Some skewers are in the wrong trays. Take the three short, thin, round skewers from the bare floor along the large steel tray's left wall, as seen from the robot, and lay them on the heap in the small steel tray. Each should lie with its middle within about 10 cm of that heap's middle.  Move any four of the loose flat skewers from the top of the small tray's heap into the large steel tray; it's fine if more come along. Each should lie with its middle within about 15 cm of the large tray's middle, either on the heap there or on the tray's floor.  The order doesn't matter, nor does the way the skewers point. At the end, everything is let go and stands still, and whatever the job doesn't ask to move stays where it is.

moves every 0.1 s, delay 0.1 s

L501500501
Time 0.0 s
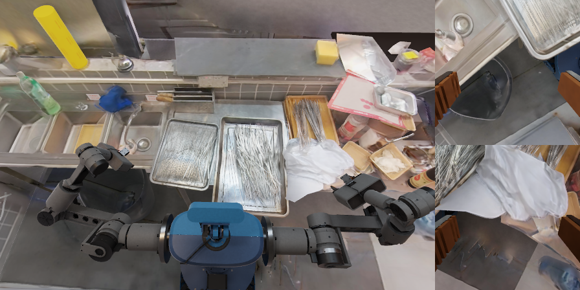C562 R619721325498583555583471547068 L391744360508595529576513437069

L502501504499497500500
L506502509498494500500
L511504513497492501500
L516506516497490501500
L521508519496489500500
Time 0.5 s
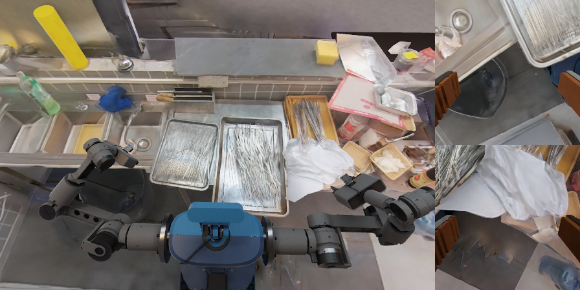C562 R619721324498584555583471547068 L395745364506596527583510445069

L526511520496488500500
L532515520496487501500
L538519520496486500500
L544523518496485500500
L549528514495485500500
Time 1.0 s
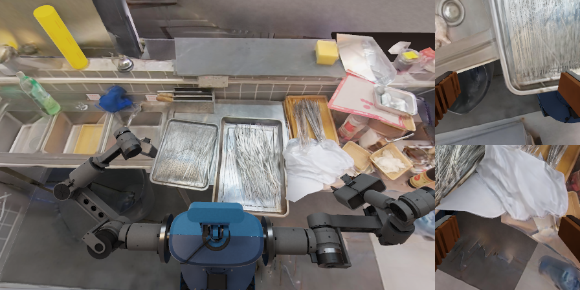C562 R619721324498584555583471547068 L413753375501598520595506469069

L553531510496486500500
L555533505496486500500
L556534500496487499500
L557535495497488499500
L555534490497488499500
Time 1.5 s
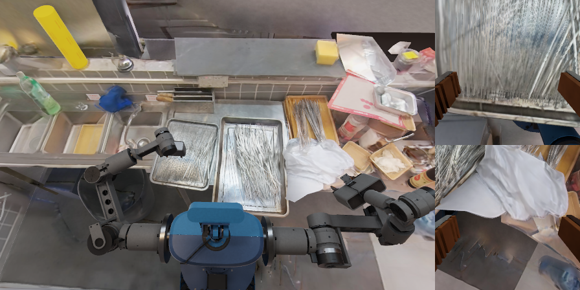C562 R619721324498584555583471547068 L443770377498599512600502498069

L551531485496490499500
L545528484497491499500
L540524484498492499500
L532519485498494500500
L522513488498496500500
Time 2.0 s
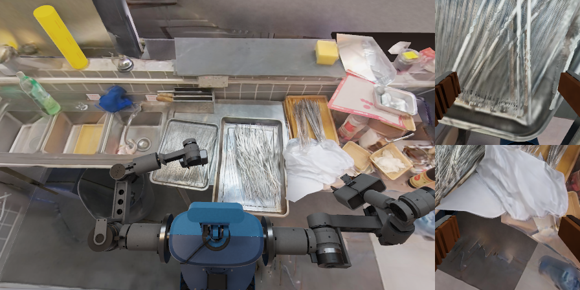C562 R619721324498584555583471547068 L469785369499600506598500518069

L511508494
L502503499
hold
hold
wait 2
L498504501500499500460
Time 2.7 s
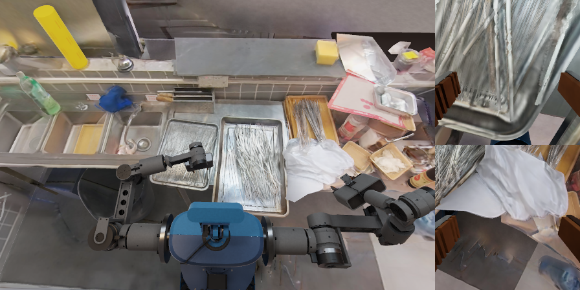C562 R619721324498584555583471547068 L473788366499600505598500521069

L498507502500499500460
L499507501500499500483
L498506501500499500494
L498506501
L498506501
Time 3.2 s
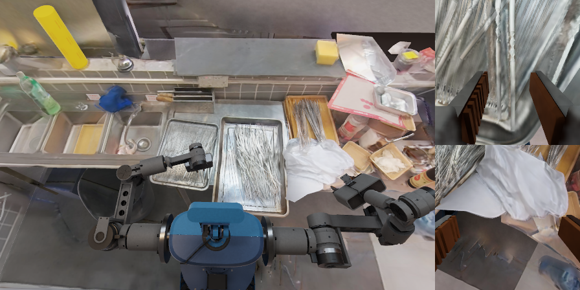C562 R619721324498584555583471547068 L473791366499600505598500522028

L498505501
L499504501
L499504501
L499503501
L499503501501499501500
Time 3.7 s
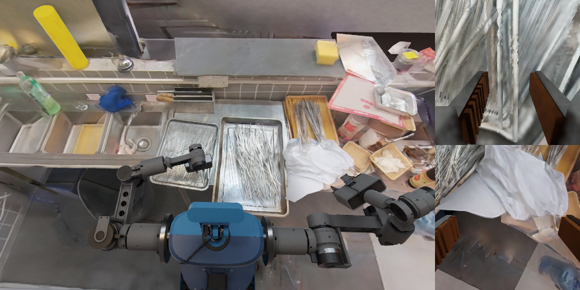C562 R619721324498584555583471547068 L472794367499600505598500522028

L499503501
L499503500
L500503500
L500502500
L499502500
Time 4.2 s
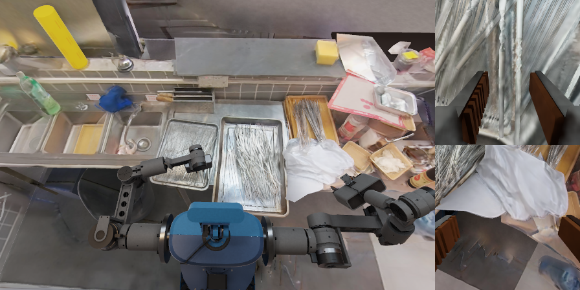C562 R619721324498584555583471547068 L472795367499600505597500523028

L499502500
L500502500
L500503500
L500502500
L500502500
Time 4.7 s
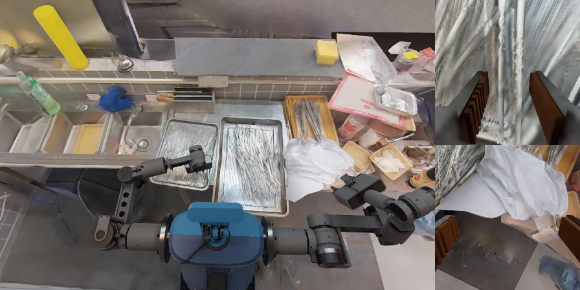C562 R619721324498584555583471547068 L472796367498600505597500523028

L500502501
L499501500
L499501500
hold
hold
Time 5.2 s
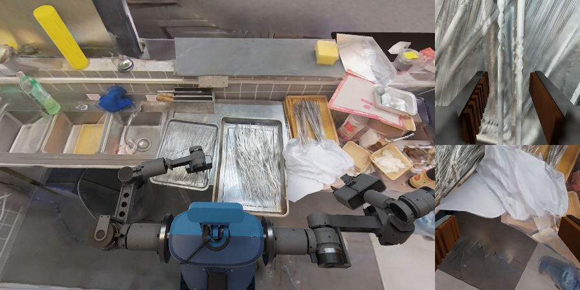C562 R619721324498584555583471547068 L472797367498600505597500523028

hold
hold
hold
L500501500500500500473
L500500500500500500473
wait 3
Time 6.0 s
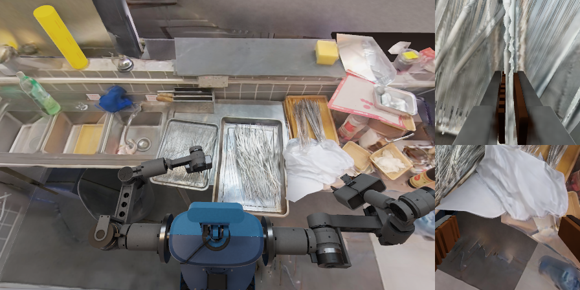C562 R619721324498584555583471547068 L472797367498600506597500523005

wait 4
L501497502500501497495
L504489505502503490495
L506478505503505482495
L506468503504505478495
L506462499506504477495
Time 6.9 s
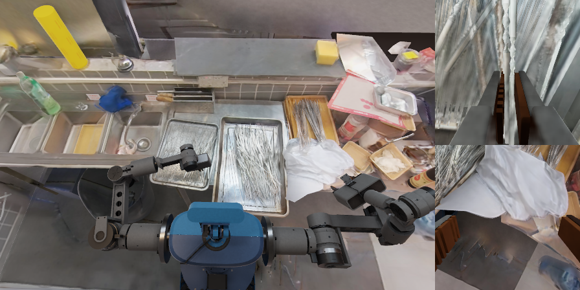C562 R619721324498584555583471547068 L475791368519598507597480517006

L505465495505504480495
L502477495503502487495
L500491498501500495495
hold
hold
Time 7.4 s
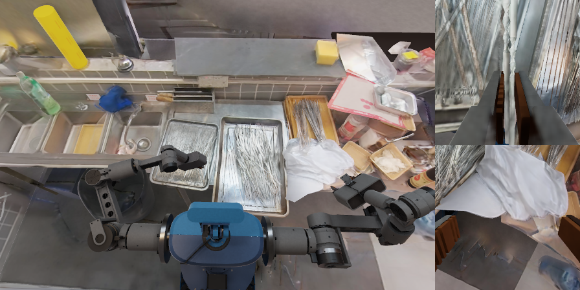C562 R619721324498584555583471547068 L476779366542590511589456511006

hold
hold
L504501501
L514505504
L528509505
L540513505501501499500
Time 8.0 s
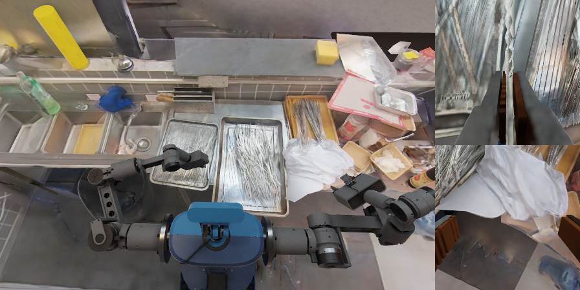C562 R619721324498584555583471547068 L481780368543590511589456511005

L551517502502501498500
L559519497
L565520491501501497496
L567519484501502496496
L564516478500502497500
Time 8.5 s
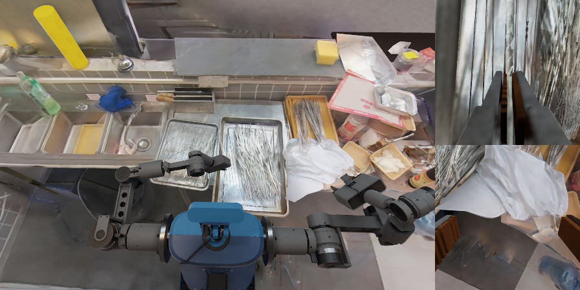C562 R619721324498584555583471547068 L510789366547587513587452510004

L559513475500502497500
L549510476501502497500
L537506479500501497496
L522503486
L508501495
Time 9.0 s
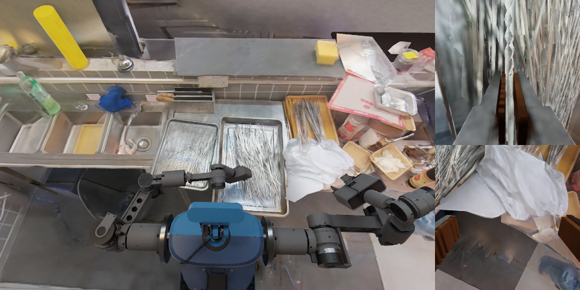C562 R619721324498584555583471547068 L536794355552585512585447508004

hold
hold
hold
hold
hold
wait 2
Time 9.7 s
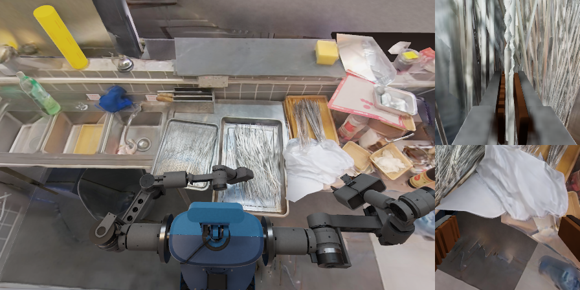C562 R619721324498584555583471547068 L537794354552585512585447508005

hold
hold
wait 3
L500499500501500500529
L500498500500500500529
L500495500500500500509
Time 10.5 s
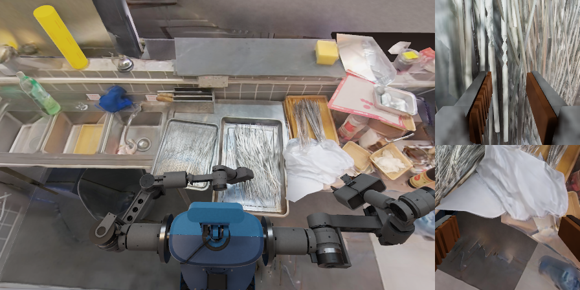C562 R619721324498584555583471547068 L537794354552585512584447508028

L500493500
L500490500
L500488500
L499493500
hold
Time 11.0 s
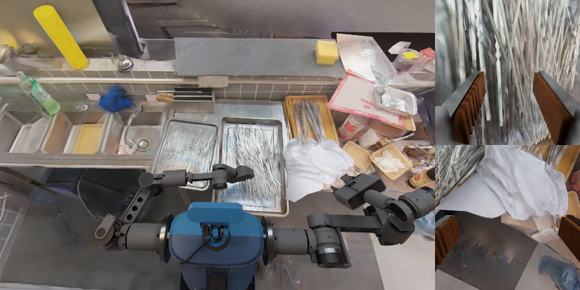C562 R619721324498584555583471547068 L537790354552584513584447508033

hold
hold
L496503500501501502500
L485510499504503508500
L471516499509506516500
L461517501513507521500
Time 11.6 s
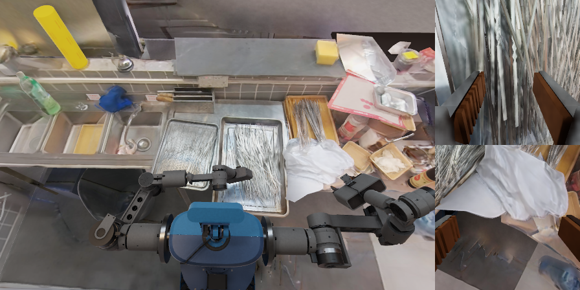C562 R619721324498584555583471547068 L532792354544588516589455502033

L456512505514506522500
L456505508515505522500
L460498509514504520500
L469494508511503515500
L482495505507501509500
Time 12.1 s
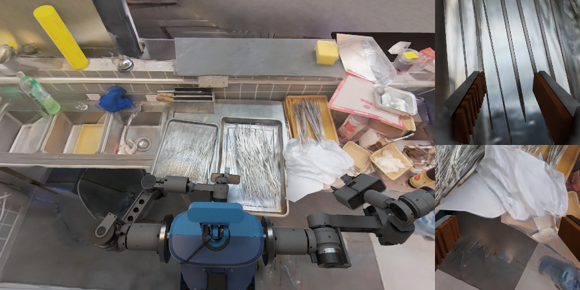C562 R619721324498584555583471547068 L510796358511592537599494486033

L494498501503500503500
hold
hold
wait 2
L500502501
L499503501502499500500
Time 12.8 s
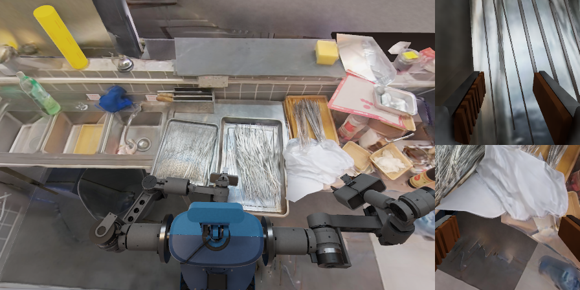C562 R619721324498584555583471547068 L507795358507591542599499485033

L499503500503499500500
L500504500
L500504500502499500500
L499503500
L500502500
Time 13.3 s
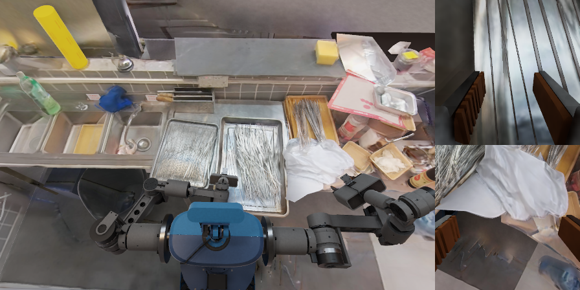C562 R619721324498584555583471547068 L506797359506589545599500487033

L500501500
L500502500
L500503501
L500502500
L500502500
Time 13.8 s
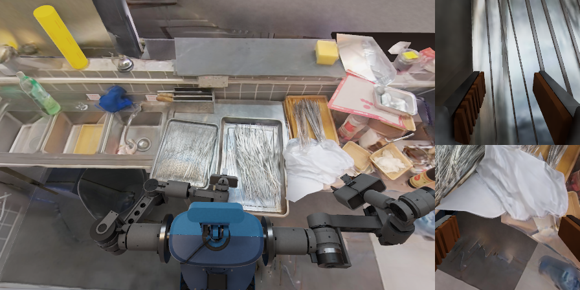C562 R619721324498584555583471547068 L506798359506589546599500487033

L500503500
L500502500
L500502500
L500503500
hold
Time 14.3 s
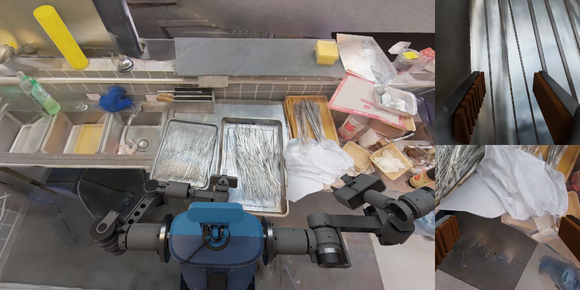C562 R619721324498584555583471547068 L506799359506589546599500487033

hold
L500501500
hold
hold
hold
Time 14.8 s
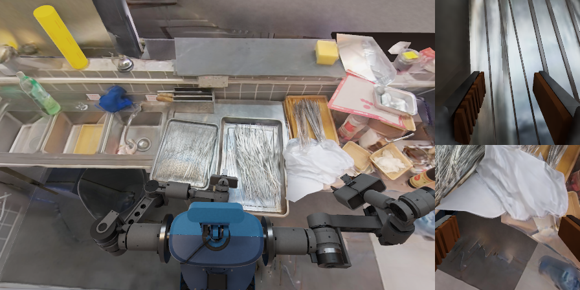C562 R619721324498584555583471547068 L506800359506589546599500487033

hold
L499500500501499500477
L497500500501498500477
L500500500500500500493
L500500500500500500500
L498502500
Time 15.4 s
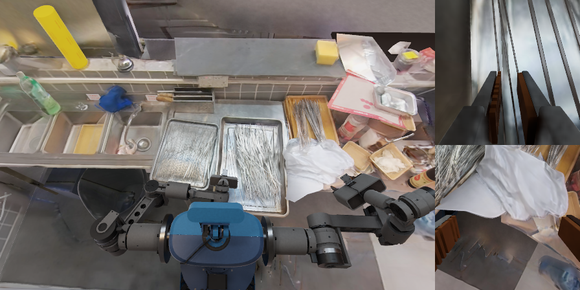C562 R619721324498584555583471547068 L506799358506588546599500487011

hold
hold
hold
L500500500500500500490
L500500500500500500490
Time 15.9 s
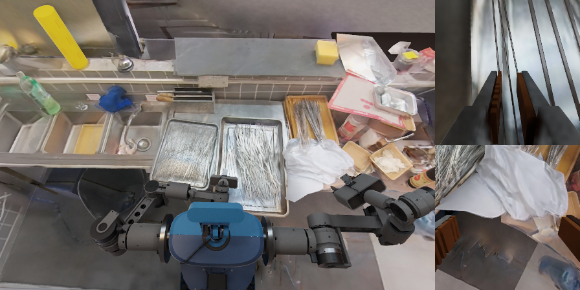C562 R619721324498584555583471547068 L506799359506588547599500488005

hold
hold
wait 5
L500495502
L498483504500500497500
L496471506500501495500
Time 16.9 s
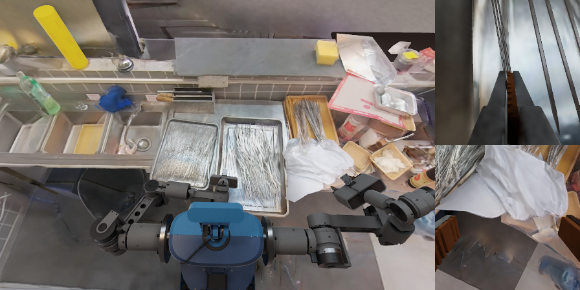C562 R619721324498584555583471547068 L506798359507588546599499488000

L493466505501501496500
L492468502501500497500
L494479501
L498492500
hold
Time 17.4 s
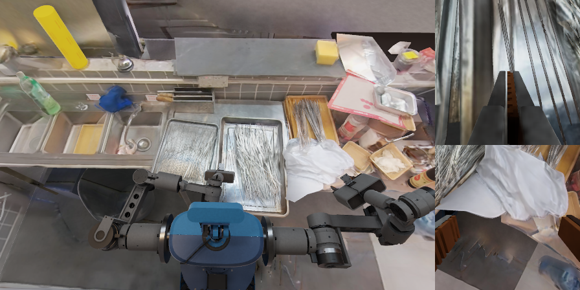C562 R619721324498584555583471547068 L503784360512588546599494487000

hold
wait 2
L501505501500499500518
L503511502500498500518
L503513501500498500505
L503512500499498501500
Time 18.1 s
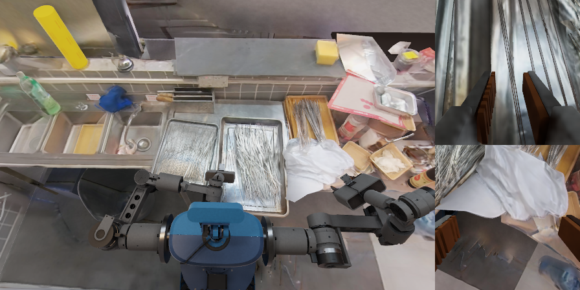C562 R619721324498584555583471547068 L504787361511588547599493489018

L503510501
L502506500
L501506500500499500500
L502507501500498500500
L502507501
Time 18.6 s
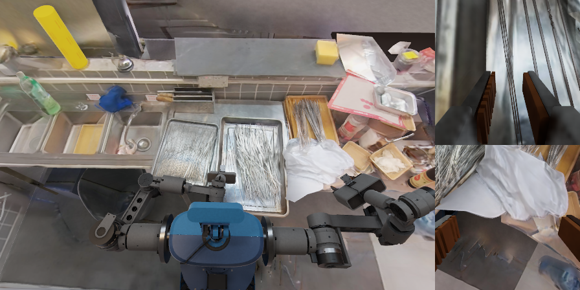C562 R619721324498584555583471547068 L505791361509588546599494492018

L501507500500499501500
L501506500
L502505500500499500500
L501505501
L501505501500499501500
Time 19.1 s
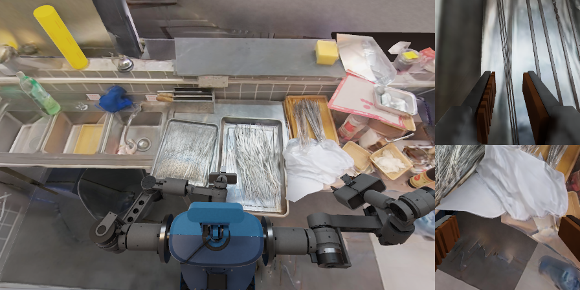C562 R619721324498584555583471547068 L506795361508588546600495494018

L501504501
L502503500
L501503500
L500502500
L500502500
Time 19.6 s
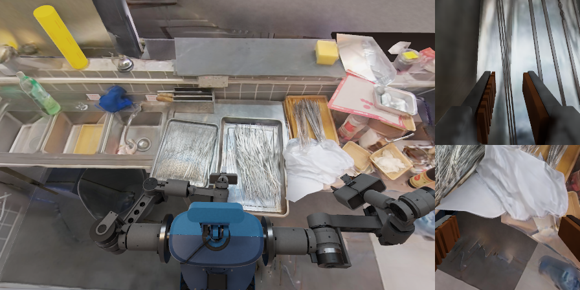C562 R619721324498584555583471547068 L506797361506588546600496495018

L500502500
L500502500
L500503500
L500503501
L500502501
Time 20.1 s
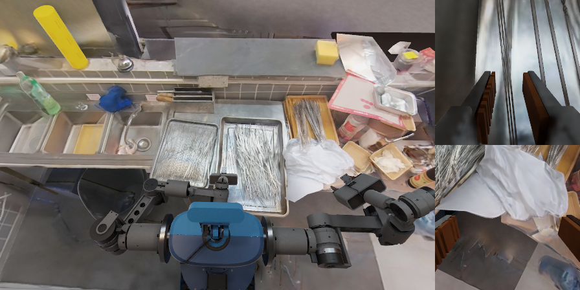C562 R619721324498584555583471547068 L506798361506588546600496495018

L500502500
L500502500
L500502500
L500502500
L500502500
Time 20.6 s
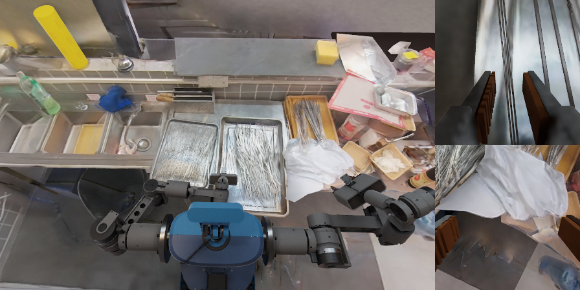C562 R619721324498584555583471547068 L506799361506588546600496495018

hold
L500501501
hold
hold
hold
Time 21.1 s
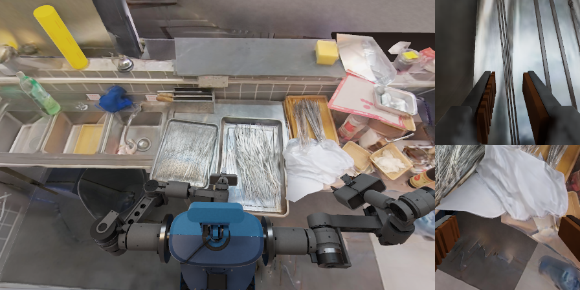C562 R619721324498584555583471547068 L506799361506588547600496494018

hold
L501500500500499500482
L501500500500499500482
L499499500
L499499499
hold
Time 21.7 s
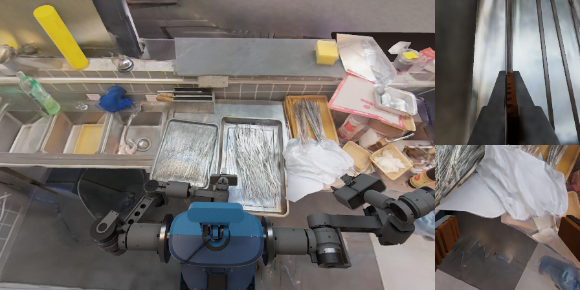C562 R619721324498584555583471547068 L506799361506588546600496495000

hold
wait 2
L499495502
L495484506500501498500
L490472509500503497500
L487466508501503497500
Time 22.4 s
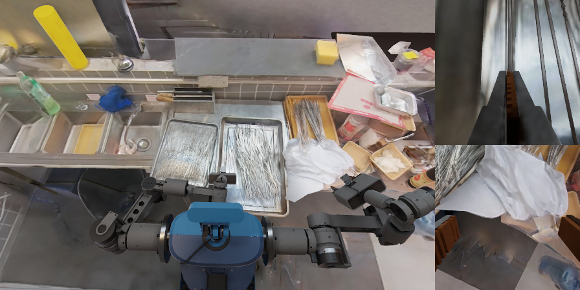C562 R619721324498584555583471547068 L505795362508588546600494494000

L487468505501502497500
L491479502
L496491502
hold
hold
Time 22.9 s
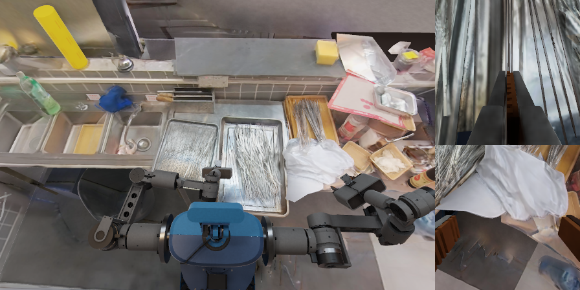C562 R619721324498584555583471547068 L500784364512588546599491491000

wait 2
L497501503
L486502512
L473504524500501501500
L460506532
L448509535500501501500
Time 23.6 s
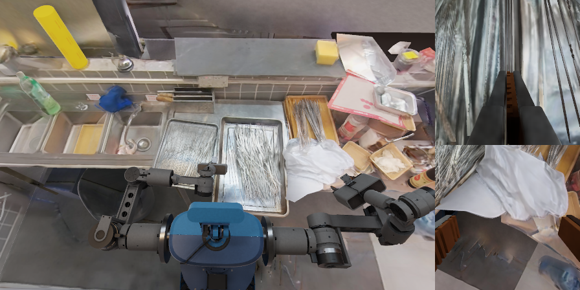C562 R619721324498584555583471547068 L492785372512588546599492490000

L440511536500501502500
L435512532500500503500
L433513527500500503500
L437513520500500503500
L445511514500500503500
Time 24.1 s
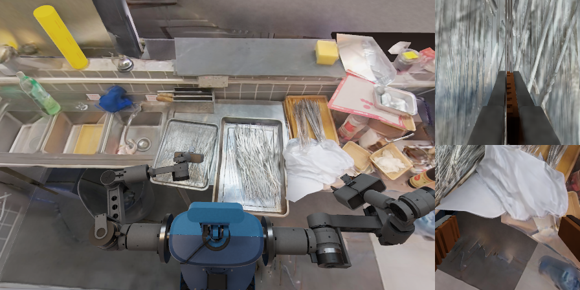C562 R619721324498584555583471547068 L460791389509588546599497487000

L458508508
L475505504500500501500
L490502502
hold
hold
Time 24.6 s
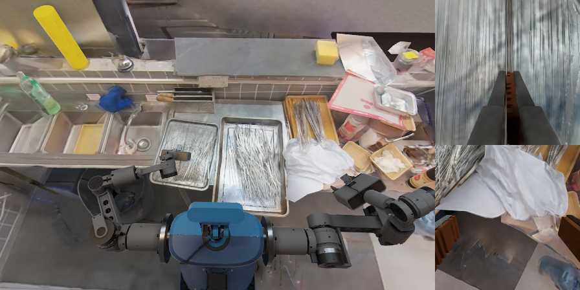C562 R619721324498584555583471547068 L445794393507589546599499486000

hold
hold
L500499500500500500525
L500498500500500500525
L500494499500500500508
L501489500
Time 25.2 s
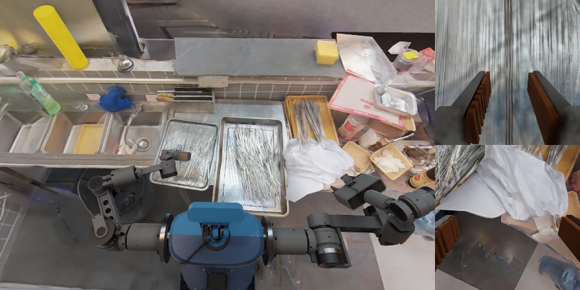C562 R619721324498584555583471547068 L445794392507589546599499486026

L500487500
L500487500
L500488500
L500493500
L500498500
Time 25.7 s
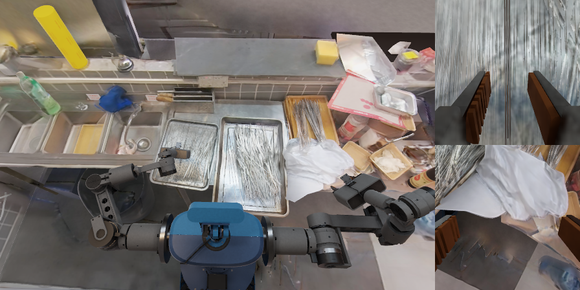C562 R619721324498584555583471547068 L445787392507588546599499486026

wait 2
L500500501
L501502503499500501500
L502503507498500502500
L503504510496501503500
L504505511495501504500
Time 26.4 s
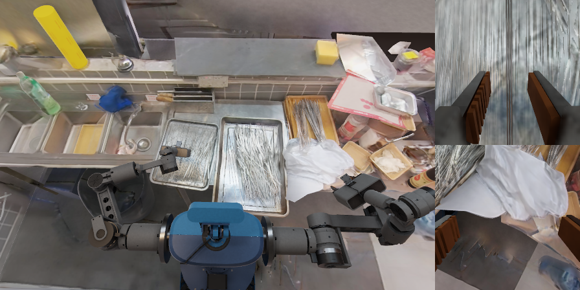C562 R619721324498584555583471547068 L445788395505590544599501486026

L505505511495501504500
L507506511494502503500
L509506510493502503500
L511506509492502503500
L513505506491503503500
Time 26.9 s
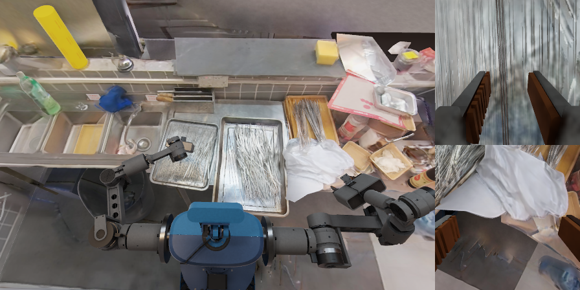C562 R619721324498584555583471547068 L448791401500594533598507482026

L515504503491503502500
L517504501492504501500
L517503499492504500500
L518503496492503500500
L518502494493503499500
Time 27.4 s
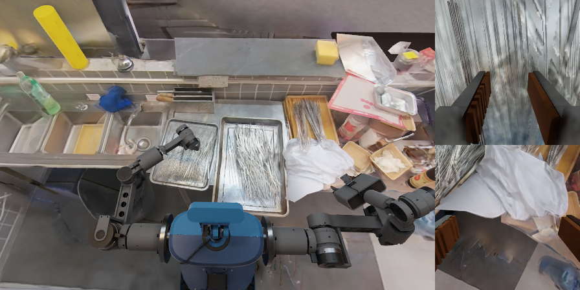C562 R619721324498584555583471547068 L456794402498598518596506473026

L517501493494504499500
L515501493494503499500
L514500492495503498500
L512500493496502498500
L508500495497501499500
